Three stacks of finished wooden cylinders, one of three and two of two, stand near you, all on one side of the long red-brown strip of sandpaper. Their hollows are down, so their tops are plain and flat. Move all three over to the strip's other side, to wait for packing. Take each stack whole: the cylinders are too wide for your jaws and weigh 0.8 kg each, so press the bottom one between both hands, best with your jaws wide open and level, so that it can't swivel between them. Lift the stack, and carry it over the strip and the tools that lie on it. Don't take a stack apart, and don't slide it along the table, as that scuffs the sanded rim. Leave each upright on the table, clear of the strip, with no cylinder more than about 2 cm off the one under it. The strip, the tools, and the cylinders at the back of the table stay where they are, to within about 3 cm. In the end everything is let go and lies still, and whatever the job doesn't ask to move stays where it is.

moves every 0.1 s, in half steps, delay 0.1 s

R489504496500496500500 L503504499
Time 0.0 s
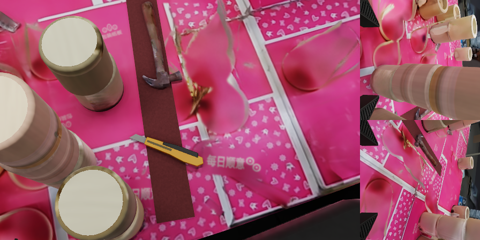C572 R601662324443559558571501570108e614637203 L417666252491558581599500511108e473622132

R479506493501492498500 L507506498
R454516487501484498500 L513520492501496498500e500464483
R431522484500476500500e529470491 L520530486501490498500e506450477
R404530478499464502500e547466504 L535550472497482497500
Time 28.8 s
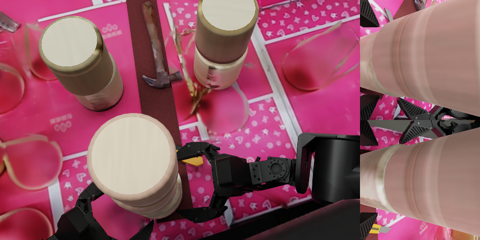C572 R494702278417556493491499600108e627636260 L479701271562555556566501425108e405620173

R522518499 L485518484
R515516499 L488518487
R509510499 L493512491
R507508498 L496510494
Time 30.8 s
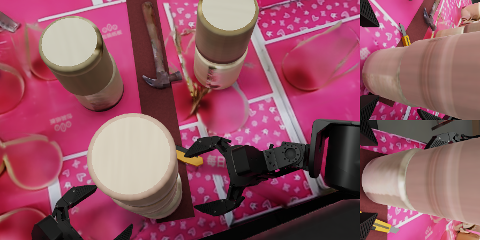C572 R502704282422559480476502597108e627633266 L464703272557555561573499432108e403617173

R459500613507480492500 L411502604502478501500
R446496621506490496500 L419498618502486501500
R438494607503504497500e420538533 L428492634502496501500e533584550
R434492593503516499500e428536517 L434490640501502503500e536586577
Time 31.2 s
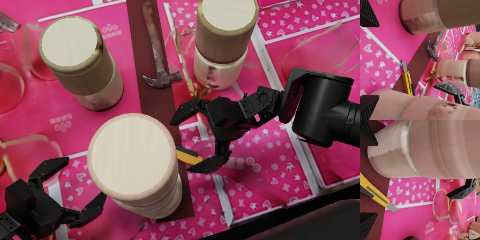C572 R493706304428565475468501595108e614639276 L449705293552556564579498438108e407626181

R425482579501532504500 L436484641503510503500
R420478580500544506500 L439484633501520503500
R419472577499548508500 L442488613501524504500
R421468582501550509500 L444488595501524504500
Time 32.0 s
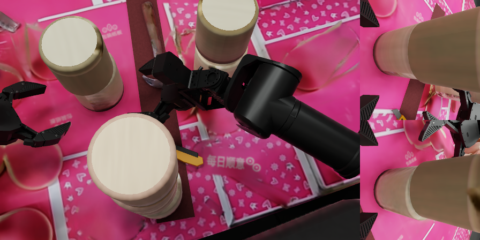C572 R468699333422560517522500598108e590651272 L432702328566559547558500419108e417637224

R490492516501508503500 L492498510
R497498503 L498498506
hold
hold
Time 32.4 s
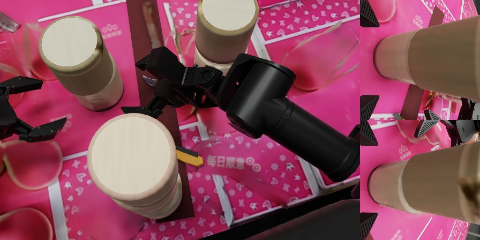C572 R467698335422559520525500597108e586652271 L431702329566559547558500418108e419636229

hold
R496506505 L505500504
R491514507 L507502509
R479530511 L517508519
R469540516 L524514528
R459546519 L535516534
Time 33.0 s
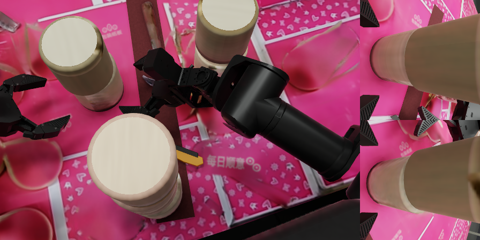C572 R464703337422559521526500597108e583652272 L433704331566559547558501418108e420636232

R451544523 L540514538
R453530519e452486532 L538508535
R456516516e461482533 L535504532
R467504516 L524502521
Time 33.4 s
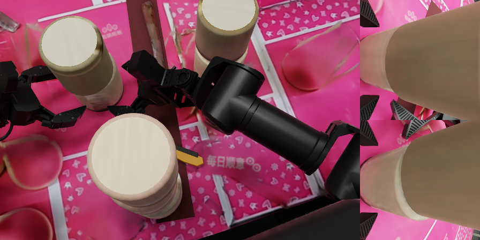C572 R455711341422559520526500597108e573651276 L442706339566559547558501418108e426636239

R474498508 L518500515
R482492504 L513496511
R482488504 L516492510
R485488501e500488519 L513494505
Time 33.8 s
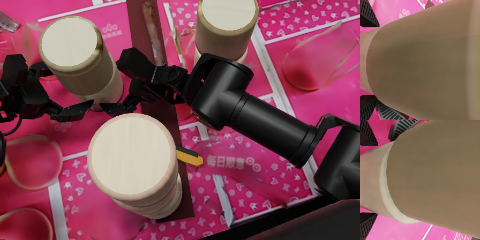C572 R451711343422560520526500597108e569649279 L445706342566559547558500418108e427636241

R485486495e503488520 L514494503
R484484490501496503494 L516492504501500498494
R481482489501496504494 L519490505501502498494
R479480486499496504486 L521490506503502499485
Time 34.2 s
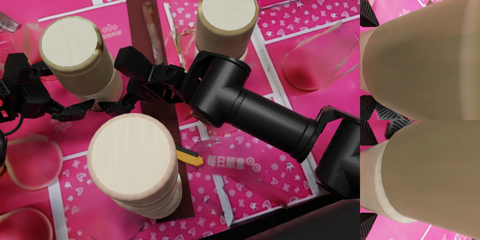C572 R451711343423560521526500596108e570648281 L445706341565560547559500419108e426636239

R478478486499496504486 L523488506503502499485
R476474485501496504486 L523484506503504497485
R476470485500496506490e505490517 L525482507503504497490
R476462485500496506490e508488520 L525474507503504497490
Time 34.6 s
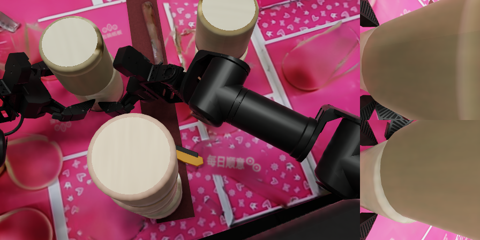C572 R451711343424561521527500596108e570647281 L445705341564561547559500419108e425637237

R475456487502494507490 L523468506506504496490
R474440489502496507490 L523452508506504496490
R476428489501496509490 L524440509506506496490
R488408491503500510490 L536420511508508496490
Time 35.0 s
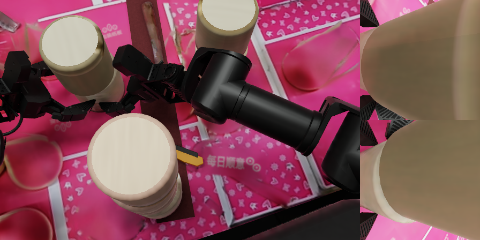C572 R452707342425562521527500596107e574646283 L446701341564561546559499419108e423637234

R500400489503502510490 L546410508506510496490
R524404487503508510490 L570412502508516496490
R543412481501512509490 L586420497508522496490e504504499
R565432468501518509490e572516460 L609440482506530496490e515510505
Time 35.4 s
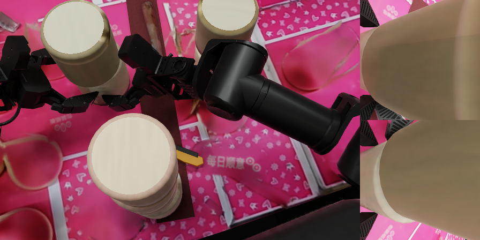C572 R461694341427562527535500594107e583648280 L454689340567561541552500415108e420636231

R579446458501524509490 L620454469505532493490
R584462439501526509490 L621470448502534494490
R581468429502526507490 L617478436503536497490
R585476431500526506490 L621484435503534497490
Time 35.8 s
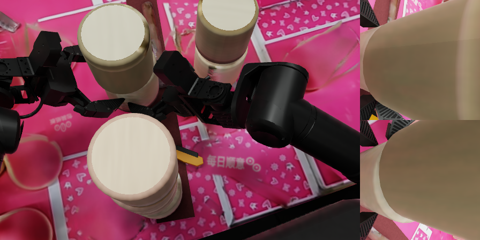C572 R481690331434562543553499585106e598651266 L474684331575561527534500406107e422638231

R588480438499524508490 L624488440502534494490
R596484458501524509490 L631490456502532494490
R601484473502524507490e572476401 L637492469501530496490
R604488489502522505490e568466407 L638498482501528496490
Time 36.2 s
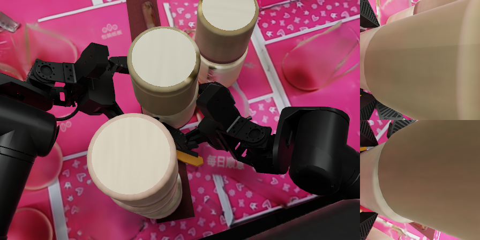C572 R503691321442562553567499574106e613649247 L496685323578561512515500401107e428641234

R603494497504520508490 L638502488502528494490e573514550
R584510498504516508490 L619518490502524494490e572512543
R565520498502514505490 L598528487500520494490
R537532498502508505490 L569544487499514496490
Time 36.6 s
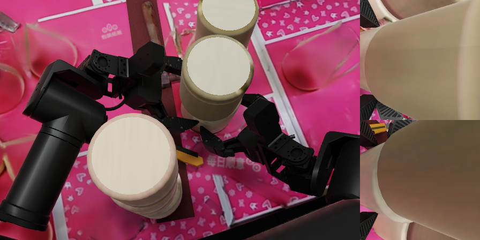C572 R521696320449561560576499565106e623642234 L515690322580560503503501400107e438643241

R516538504504504506490 L551548489501510496490
R499528504502502505490e489506483 L534540489499508497490
R490516505502500505490e483510488 L524528492499506497490
R483496511505500508490 L519508494501504496490
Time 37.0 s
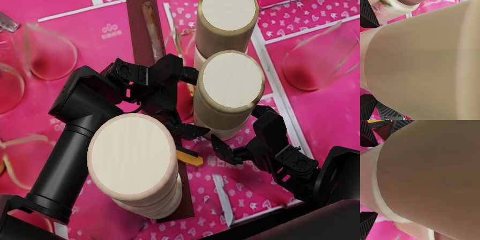C572 R528708319452562562578499562106e624641229 L521702321579561498498500400107e446643245

R483488511505500508490 L518498496502504494490e499492508
R483484511504500506490 L518494496502504494490e498490510
R483482511504498506490 L515496495
R484484509504498506490 L514496497
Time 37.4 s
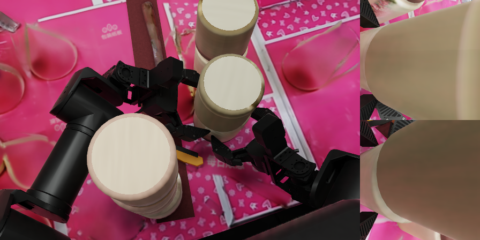C572 R528710319452562562579499562106e623641228 L521703321580560499498500400106e446642247

R484488509504498508490 L514498497
R487490506504500506509 L511496498501504496508
R492490505 L510496497
R495492502501500504514 L505494498501504498514
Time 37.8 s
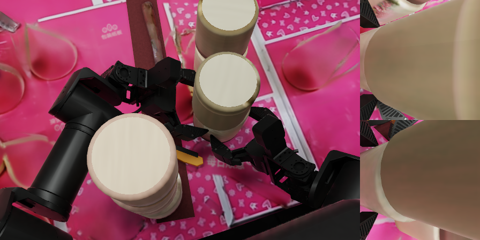C572 R527710319451560563579500562106e623641228 L521704322580560499498501400106e447641248

R498492499 L503492499e490488509
R503492492 L496492499e487488508
R507494488 L486498497
R506496494 L488500498
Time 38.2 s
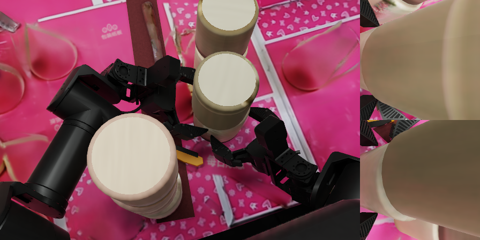C572 R527709318450559563578501562107e624641227 L520703322581559497496501400108e446640249

R503496499 L496498501
R499496502
R499496502
R499496502
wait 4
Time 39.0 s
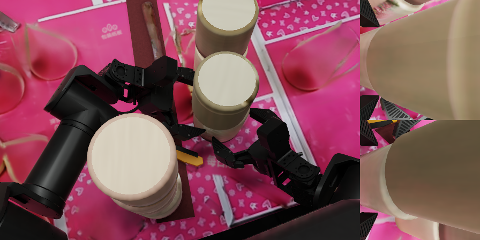C572 R528708318450559563578501562107e625639226 L519703322581559497496501400108e445639249

R508500490 L487500502
R516500480 L474498501
R527500465 L456500505
R533498457 L447498504
R531494462502490501500 L435494504
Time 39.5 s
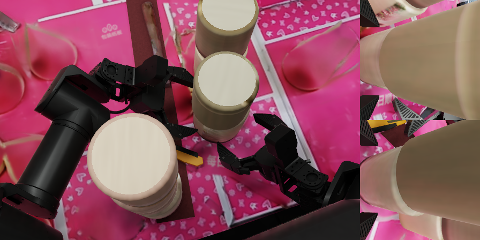C572 R531707313449559563578501562107e628636224 L514702322581559497496501400108e443639249

R527490472502480501500 L428490499500500500500
R525494484506456502500 L402496490501502498500
R517496489508434507500 L378502479499504497500
R524506481509430505500e538460567 L364508457
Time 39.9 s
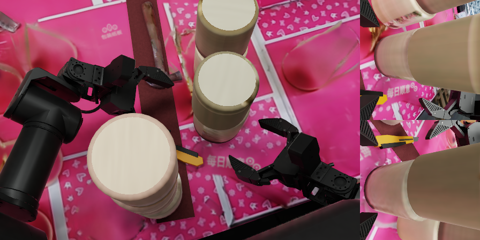C572 R534704307428553545555502584107e638626229 L493700319582558494492501400108e435637245

R519504466508432507500e518480556 L367506439499496497500
R505502440504444506500 L387506408499492496500
R492500423505452504500 L408506390499486497500
R454496398501462503500 L443502369499474497500
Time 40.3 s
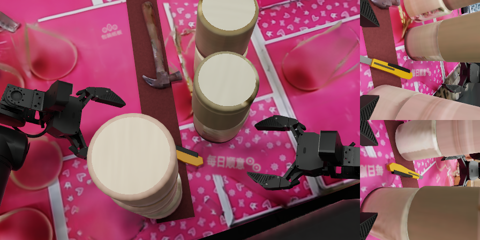C572 R535703296413548515517501598107e642622239 L470701306583556499498501400108e423636232

R429494398500470500500 L473500363499466496500
R403484416500480500500 L507500356500458494500e437448298
R393484442499492497500e468548478 L527498367500446494500e453418317
R404480472499500497500e463552474 L536498383498450493500
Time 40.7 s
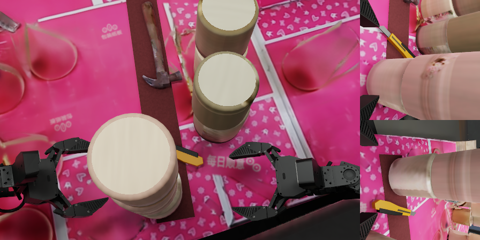C572 R518703277413550498498501600107e639626239 L464700279579553532536503407108e405627193

R421480490501504498500 L535500402496458494500
R448488502 L528500436498470495500
R465490502500502500500 L521502454497482497500
R486498503 L512500479499492497500
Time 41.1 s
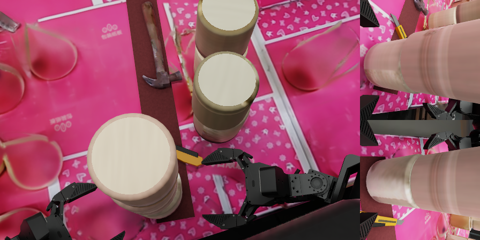C572 R506700276414551500501501600107e634632237 L469700266570551550558501418108e400613178

R493496502 L507502488
L501502496
L499504497
L501504498
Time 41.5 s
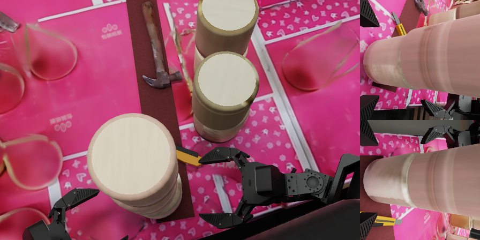C572 R506700276414551500501501600107e633634237 L470700265570551550558501418108e400613177

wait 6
R492508499 L505508504
R485514501502500501500 L512514509
R468530501 L527526520
R450540503 L540536531501500498500
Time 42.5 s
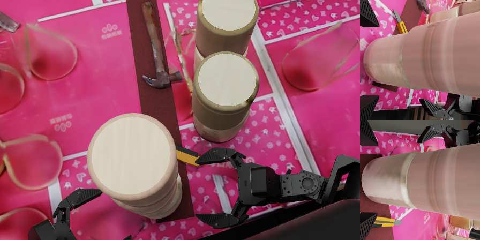C572 R502703276414551501501499600107e629637237 L472703266570551549557500418108e402617178

R442534502 L547528536
R442524502499500502500 L544520537
R455510501 L532506529
R470504500 L522498521
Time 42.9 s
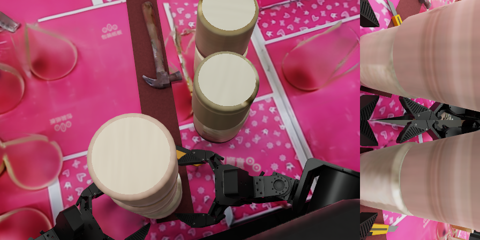C572 R491708277413550501501500600107e621644237 L481709272571551549558500418108e407627179

R481498500 L515492516
R484494496 L517486512
R489492496 L514486507
R491490497 L513486505
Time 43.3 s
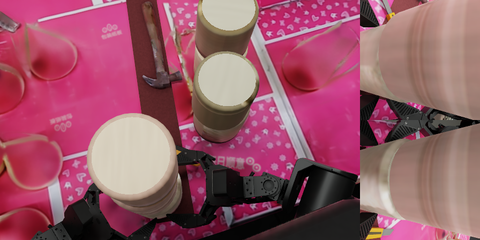C572 R488708276414551501501500600108e619646237 L484708274570551550558500418108e407628180

R489488494499500502494 L514484503503500497494
R488484493499500502494 L516482504503502497494
R486482493501500504480 L517480506503502497479
R484480492501500504480 L519478507503502497479
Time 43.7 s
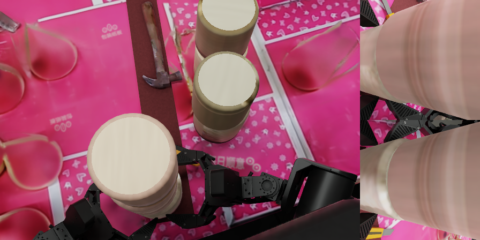C572 R488708276415552501502500600108e618646237 L484708274569552550558500419108e407628180

R481476493500498506480 L521476507503502497480
R479472494500498506490 L522472510504502495490
R479466494500498506490 L524466511505502493490
R479460494500498506490e493504491 L524460511505502493490
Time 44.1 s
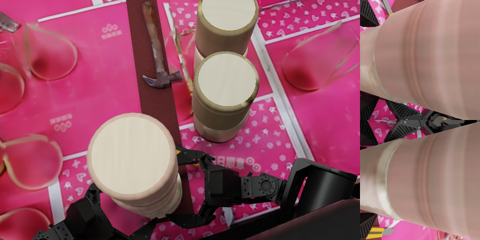C572 R488708276416554502502500600108e618646237 L484708275569553549558500419108e407627180

R479452494499498508490e495502490 L524452511506502494490
R479446494500500511490 L524444511506502494490
R481434495500498511490 L524434511507504492490
R483426494500498511490 L526426510507504492490e493484491
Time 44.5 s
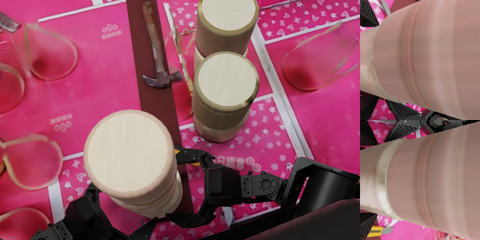C572 R489705277416554502502500600108e619646236 L484705275568554549559499419108e405625180

R497426497500500511490 L538424512509506493490e496490494
R508430496500502511490 L552426510507508492490
R528442499501506509490 L570438513506510494490
R545450504501508509490 L586446516507514492490
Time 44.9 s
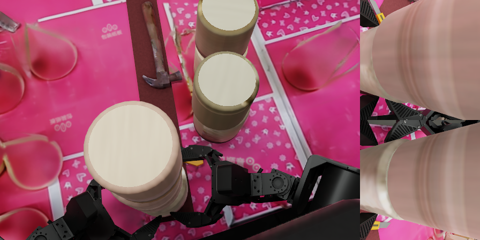C572 R493697277416554504505500600108e623642234 L487698275569554548557499418108e405624180

R564460506501510509490 L606454517507516492490
R575466510501512509490 L617456519507518492490
R583470511501514509490 L625456518508520490490
R589472513502514507490e542426447 L630454517508522490490e559576543
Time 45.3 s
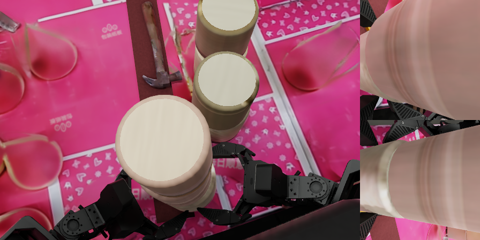C572 R509695280416553512514500599107e634631228 L504697278573555541550500413108e411634185

R587478512500514506490e530432447 L629458515506520489490e564570547
R583482511500514506490 L625458513504520489490
R569490510500512506490 L611464510506518489490
R556496510502510505490 L597470508506516489490
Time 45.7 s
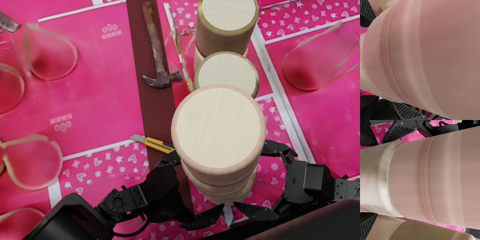C572 R530695283418552522525500597107e640618219 L525697282577555533539500408108e422647195

R534508506501506504490 L578484503506514489490
R519516505500504506490 L563490502506510489490
R503514503502502507490 L547490500506508489490
R492512504502500505490 L538486501506506489490
